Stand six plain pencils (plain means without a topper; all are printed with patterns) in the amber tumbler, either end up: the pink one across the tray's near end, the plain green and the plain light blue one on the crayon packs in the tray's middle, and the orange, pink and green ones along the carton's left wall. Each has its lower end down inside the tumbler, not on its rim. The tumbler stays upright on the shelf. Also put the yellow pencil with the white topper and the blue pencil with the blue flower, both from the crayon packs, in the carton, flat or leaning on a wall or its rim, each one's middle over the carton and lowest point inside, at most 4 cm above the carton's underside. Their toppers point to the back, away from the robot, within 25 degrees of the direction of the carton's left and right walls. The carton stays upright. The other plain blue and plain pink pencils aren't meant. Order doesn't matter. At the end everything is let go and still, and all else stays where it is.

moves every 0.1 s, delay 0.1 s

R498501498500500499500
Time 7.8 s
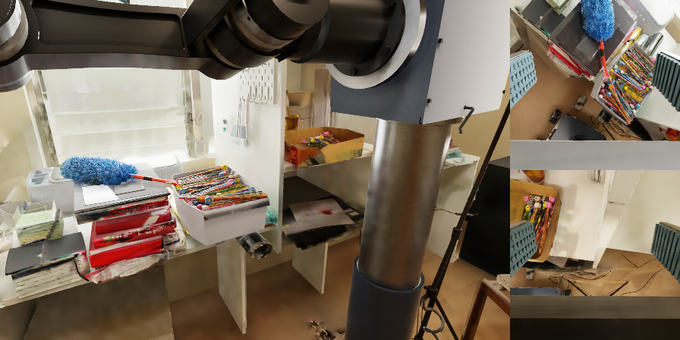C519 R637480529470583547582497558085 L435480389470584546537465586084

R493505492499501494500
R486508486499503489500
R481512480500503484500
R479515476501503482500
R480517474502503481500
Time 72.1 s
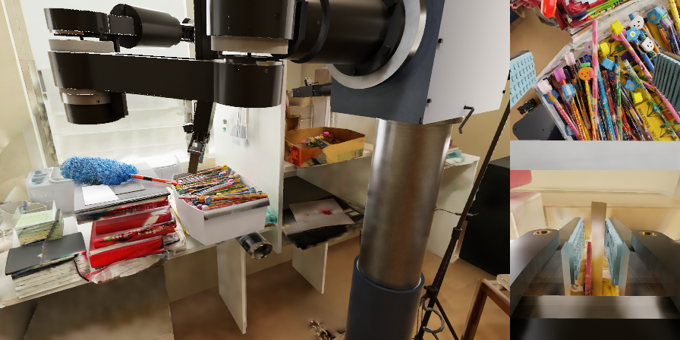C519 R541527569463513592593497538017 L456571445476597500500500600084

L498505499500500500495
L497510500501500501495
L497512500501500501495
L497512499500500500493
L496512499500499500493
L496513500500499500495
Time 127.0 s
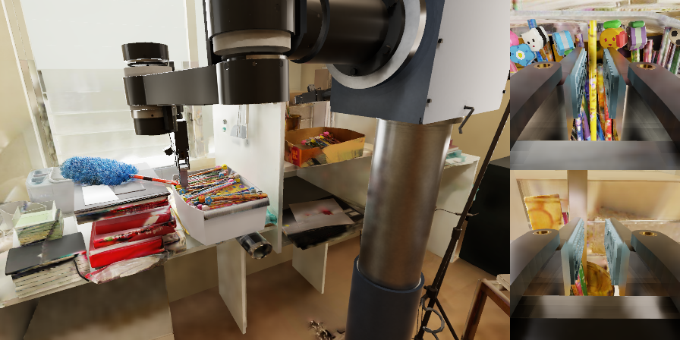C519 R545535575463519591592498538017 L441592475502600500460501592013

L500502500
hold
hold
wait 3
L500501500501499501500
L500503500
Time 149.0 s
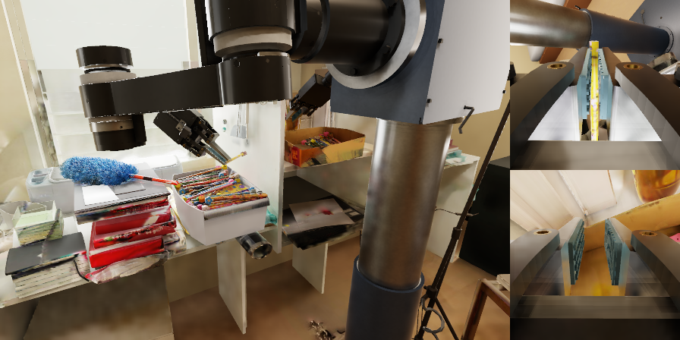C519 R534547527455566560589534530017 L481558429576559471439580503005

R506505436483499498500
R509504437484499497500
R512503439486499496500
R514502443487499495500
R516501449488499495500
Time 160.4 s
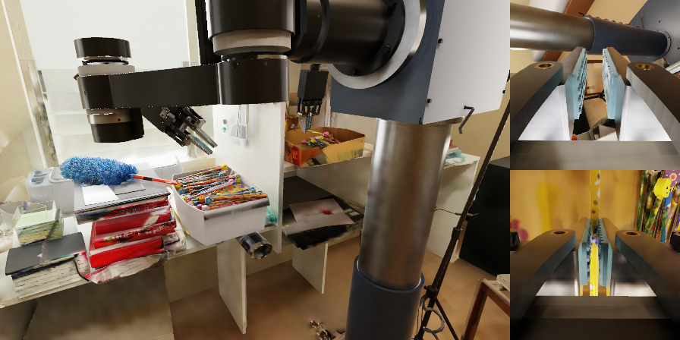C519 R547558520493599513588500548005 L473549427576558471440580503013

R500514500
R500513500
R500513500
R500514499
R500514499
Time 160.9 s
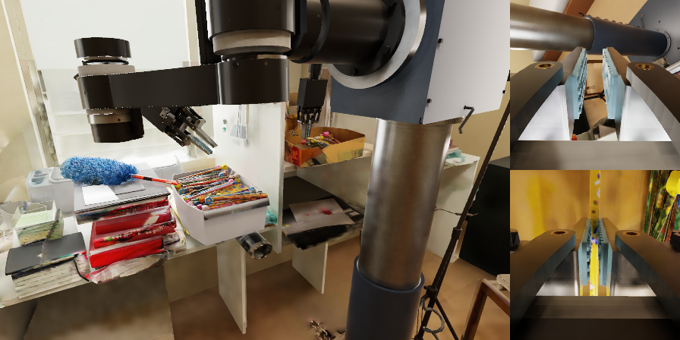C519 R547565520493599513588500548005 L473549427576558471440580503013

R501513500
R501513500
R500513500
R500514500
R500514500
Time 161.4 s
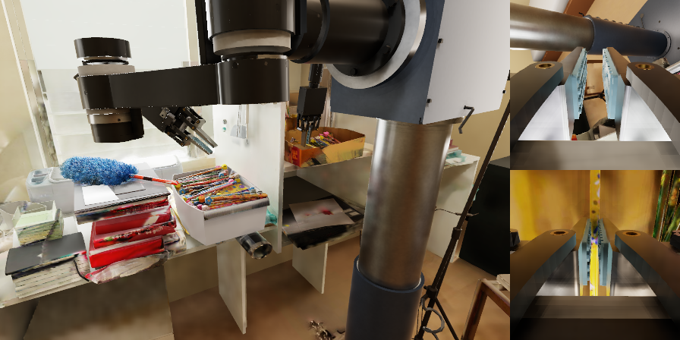C519 R547572520493599513588500548005 L473549427576558471440580503013

R500512500
R500510500
R500506500499501500514
R500502500499501500514
R500500500500500500511
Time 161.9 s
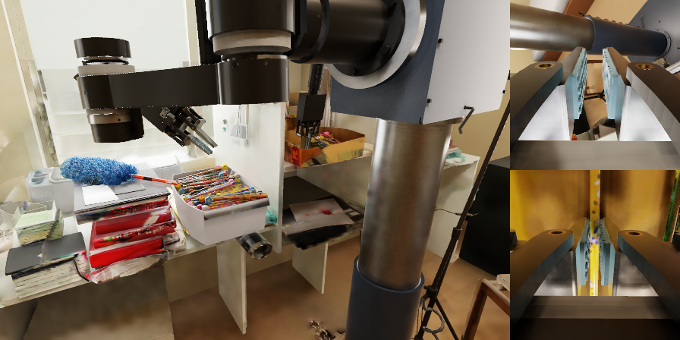C519 R547576520493599513588500548011 L473549427576558471440580503013

hold
hold
hold
hold
R500494500
R500489500
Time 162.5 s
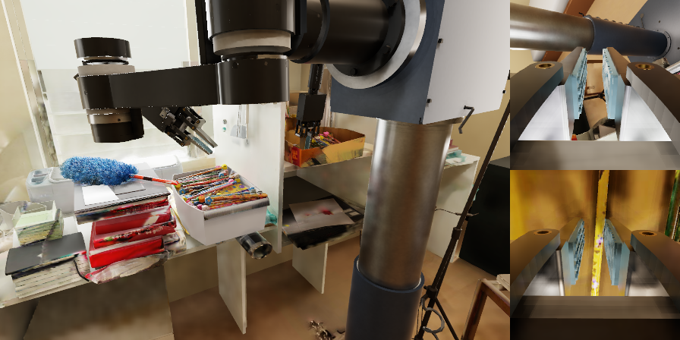C519 R547575520493599512588500547017 L473549427576558471440580503013

R500487500
R500487500
R500486501
R500486501
R500487500
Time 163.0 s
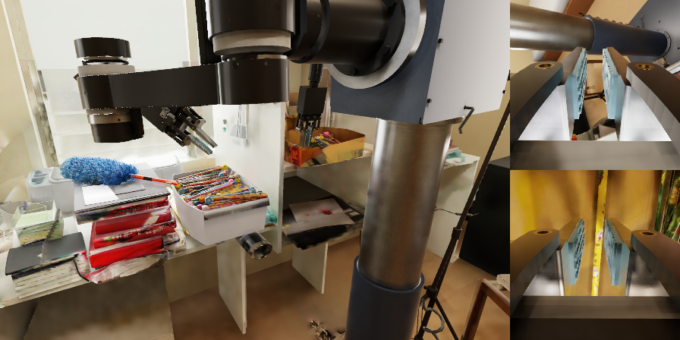C519 R547568520493599512588500547017 L473549427576558471440580503013

R500487500
R500492500
R500497500
hold
hold
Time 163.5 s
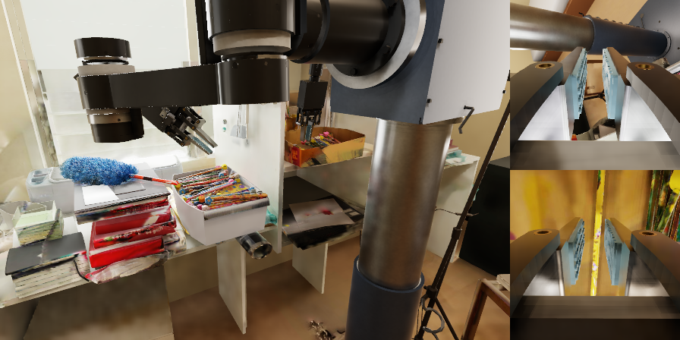C519 R547565520493599512588500547017 L473549427576558471440580503013

L500501501499500500500
L500503503497498502500
L501505505495496505500
L502507507493494508500
L503509510491492510500
L502511512489491512500
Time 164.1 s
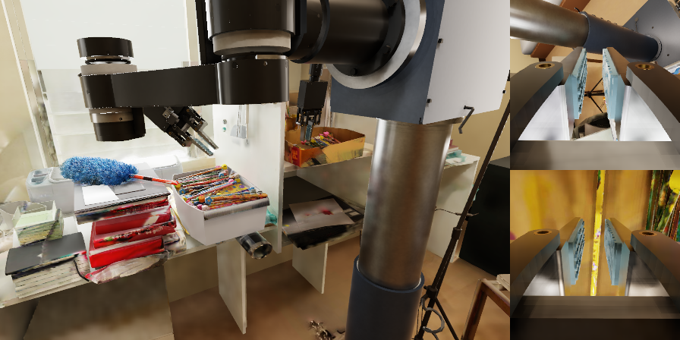C519 R547565520493599512588500547017 L473552430572563471432573488013

L502512514488490513500
L503513515488488514500
L502513516488486515500
L501513517489485516500
L501513518490485516500
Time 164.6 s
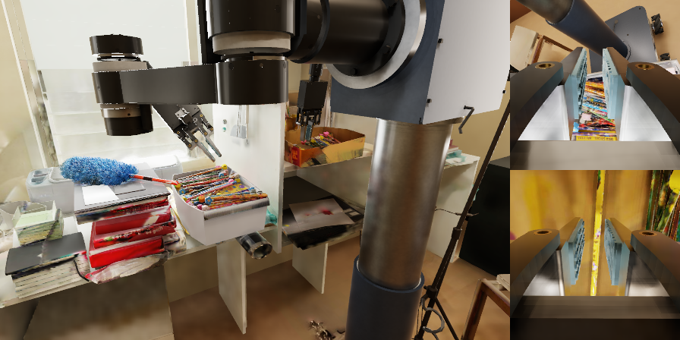C519 R547565520493599512588500547017 L474558437562573471424549458013

L501512519490484516500
L501512519491484516500
L500511519492484515500
L500509518494485514500
L500508517495486513500
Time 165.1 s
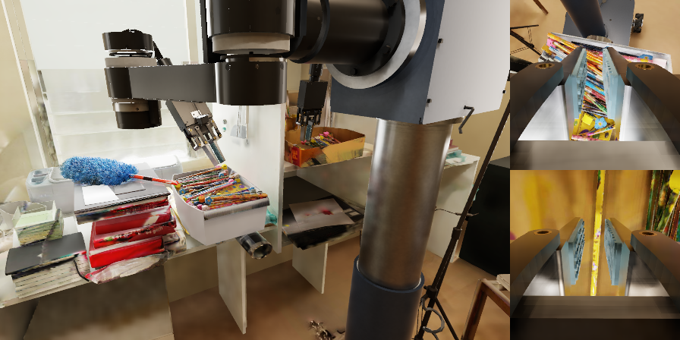C519 R547565520493599512588500547017 L475565447548584474432517429013

L499506515496487511500
L500505514497488509500
L500504511498490508500
L500503508499494506500
L500501505499497503500
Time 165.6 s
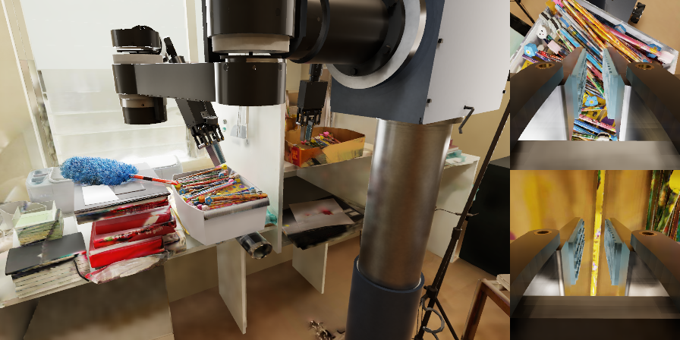C519 R547565520493599512588500547017 L474568454537590478448501415013

L500501502
hold
hold
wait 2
L500500500500499501500
L500502502499497502500
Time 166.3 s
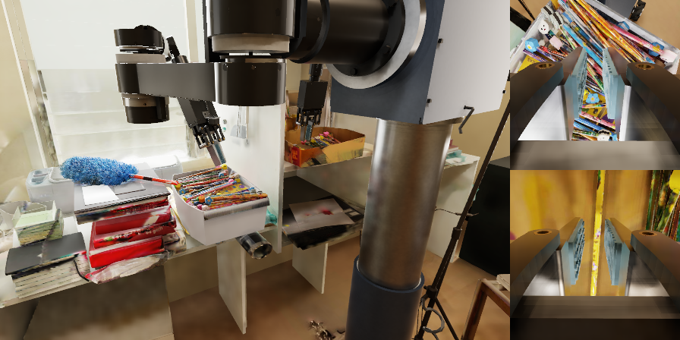C519 R547565520493599512588500547017 L474568455536591478449499414013

L500505504498494504500
L500508506497491506500
L500510507497489508500
L501512509497487510500
L500513511497485511500
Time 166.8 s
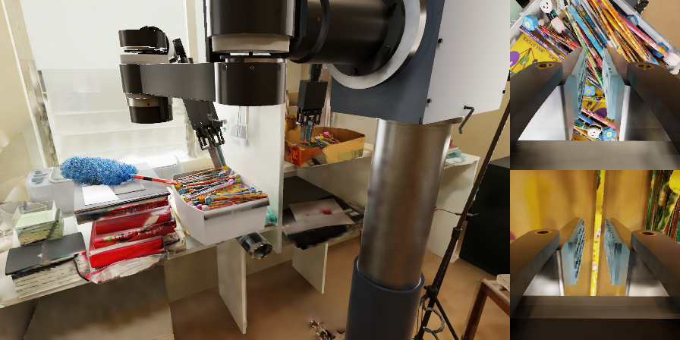C519 R547565520493599512588500547017 L474571458530593479465490407013

L501513512497483512500
L501513513498482513500
L501513515499482513500
L501512516500481512500
L502511516501481512500
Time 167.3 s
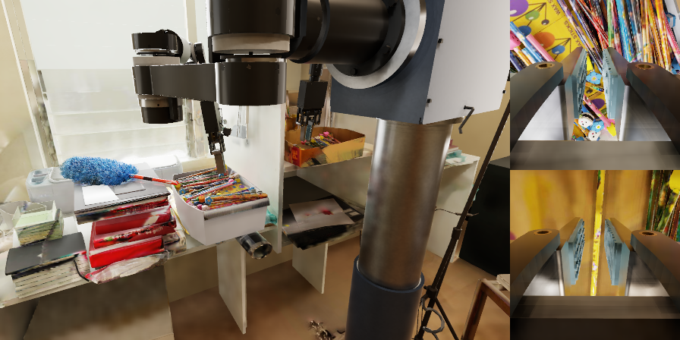C519 R547565520493599512588500547017 L474578464514597483502482402013

L502510516502482512500
L503509516503483511500
L503508516503483510500
L503507515504484508500
L503505514504486507500
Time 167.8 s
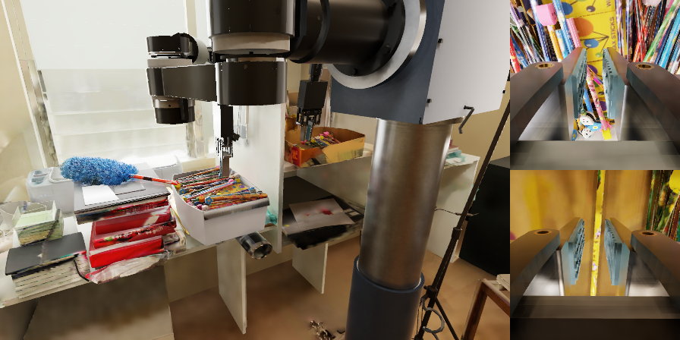C519 R547565520493599512588500547017 L475583474498599490542492409013

L502504512504488506500
L504503510503491505500
L502502508502494503500
L502501505502497502500
hold
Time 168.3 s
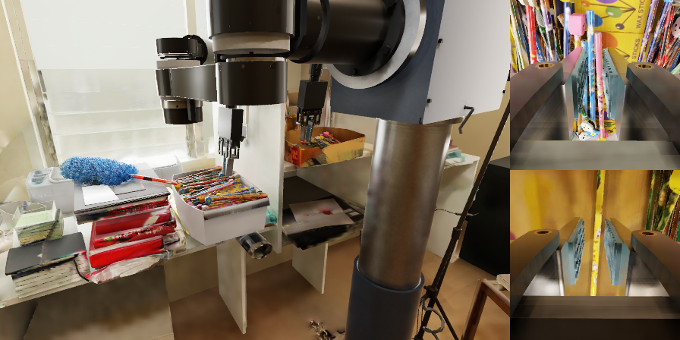C519 R547565520493599512588500547017 L476585479491599494555500417013

hold
hold
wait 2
L500504500
L500508500
L500508500
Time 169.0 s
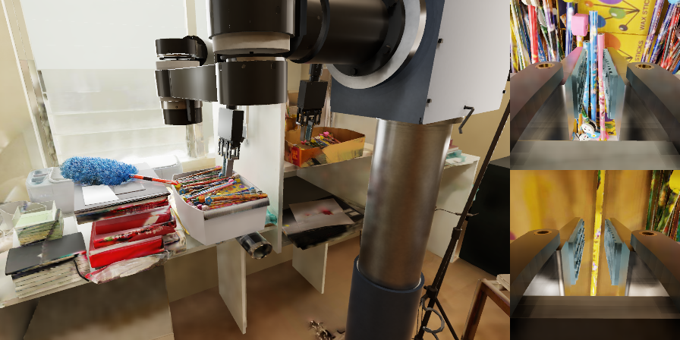C519 R547565520493599512588500547017 L476586479491599495555501417013

L500508500
L499507501
L500506501
L500506500
L500503500
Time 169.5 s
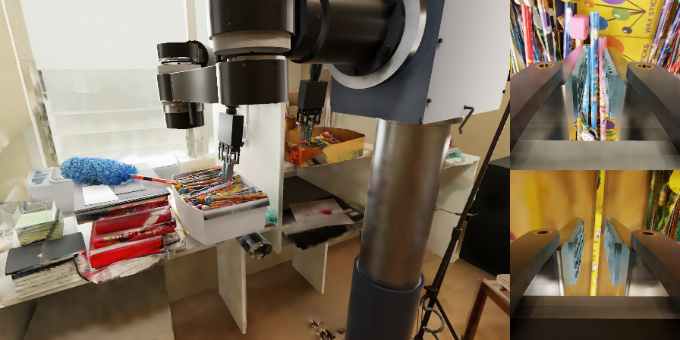C519 R547565520493599512588500547017 L476590479491599495556501417013

L500503500
L500504500
L500504500
L500504500
L500503500
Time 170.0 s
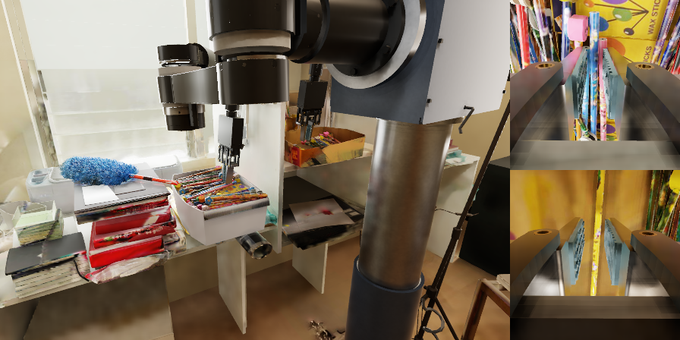C519 R547565520493599512588500547017 L476591479491599495556501417013

L500503500
L500503500
L500502500
L500502500
L500502500
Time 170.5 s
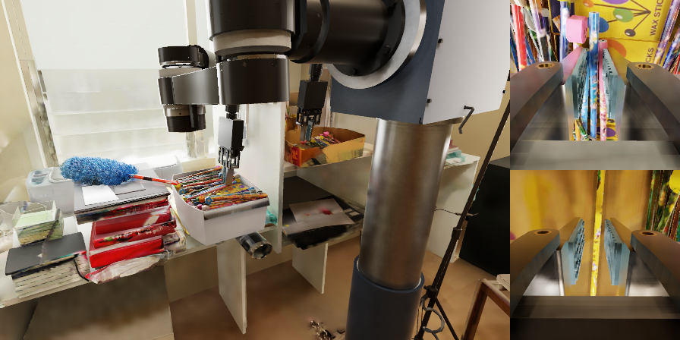C519 R547565520493599512588500547017 L476593479491599495556501417013

L500502500
L500502501
L500502500
L500502500
L500503500
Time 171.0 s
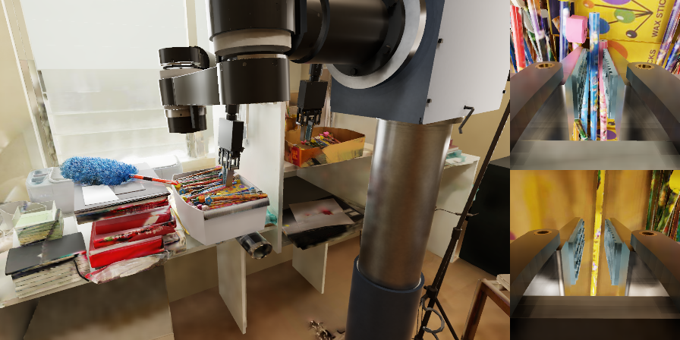C519 R547565520493599512588500547017 L476594479491599495556501417013

L500503500
L500502500
L500502500
L500502500499500500495
L500501500499500500495
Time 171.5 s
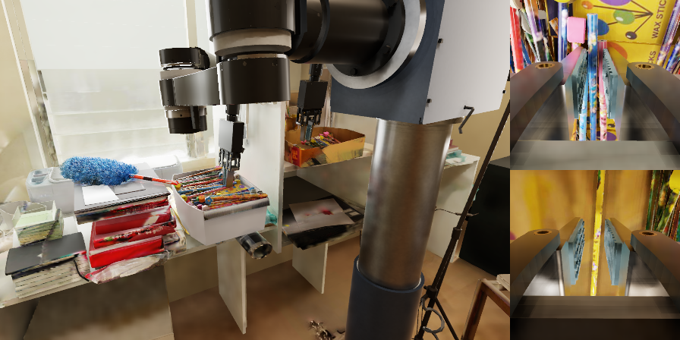C519 R547565520493599512588500547017 L476594479491599494556500417011

L500501500500500500495
L502500500500501500495
L501498500500501500495
L500499500500500500495
L500500500500500500507
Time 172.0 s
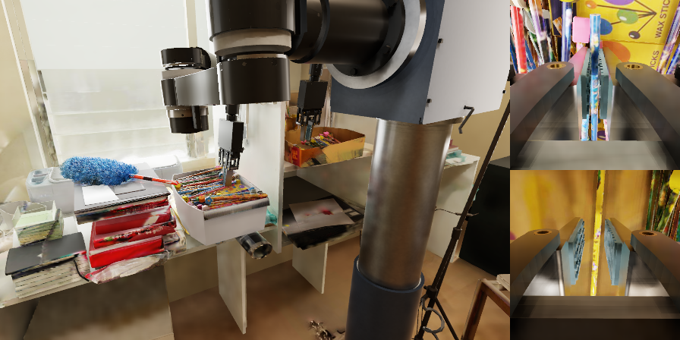C519 R547565520493599512588500547017 L476594479491599495555501417005

hold
hold
hold
hold
hold
L500496501501500497500
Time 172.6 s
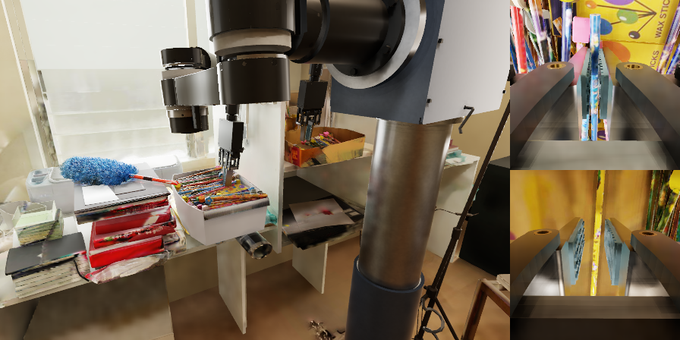C519 R547565520493599512588500547017 L476594479491599495555501417005

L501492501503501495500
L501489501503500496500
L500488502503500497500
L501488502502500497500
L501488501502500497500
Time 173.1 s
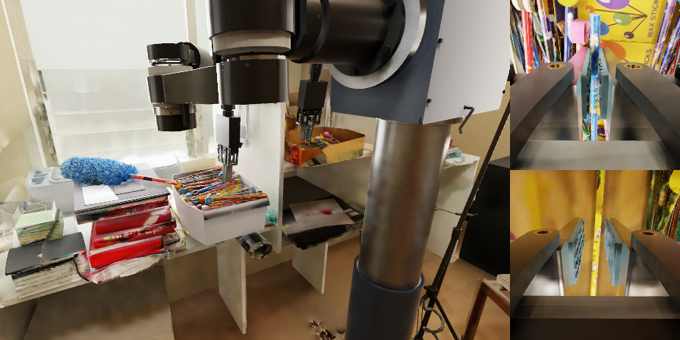C519 R547565520493599512588500547017 L476589480498600499555500416005

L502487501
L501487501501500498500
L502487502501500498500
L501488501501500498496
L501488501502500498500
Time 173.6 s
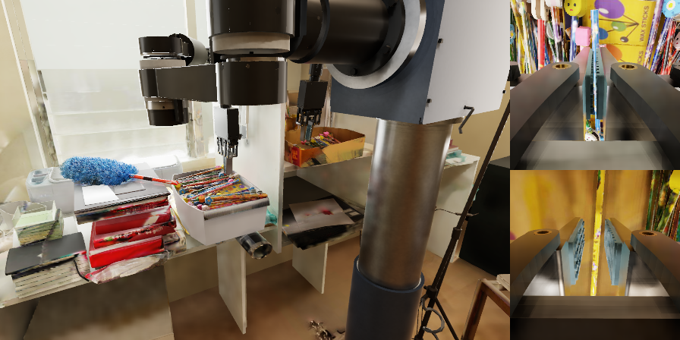C519 R547565520493599512588500547017 L477583480501600501555500416000

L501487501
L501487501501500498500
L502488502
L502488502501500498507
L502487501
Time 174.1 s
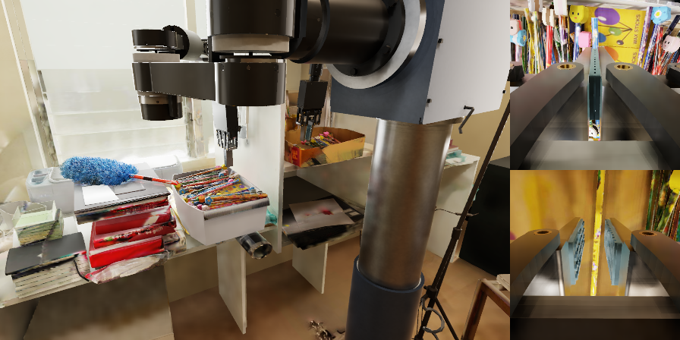C519 R547565520493599512588500547017 L478577481504600503555500416000

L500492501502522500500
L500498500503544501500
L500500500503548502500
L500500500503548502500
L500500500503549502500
